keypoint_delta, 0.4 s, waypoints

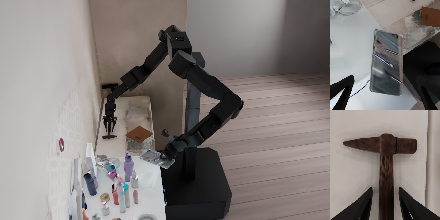R -393 1276 1616, -8 91 -41, -98 -13 -11, 41. L 6 1052 1148, -59 74 32, 47 -1 88, 99. Base. Camera 1292, 0 56 83, 100 0 0

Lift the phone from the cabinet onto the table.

R500492499511504511497505508 L500500500498500496502500504 B500500500
